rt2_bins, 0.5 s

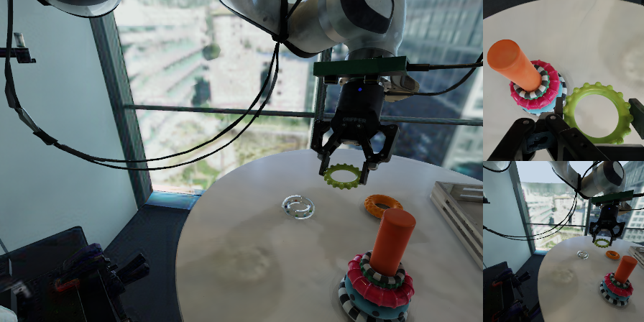R 589 -227 190, -54 -24 -81, -23 96 -14, 66. Camera 204 -434 436, 54 70 -47, 79 -62 -1

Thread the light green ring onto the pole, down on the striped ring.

0 114 79 146 142 148 191 179
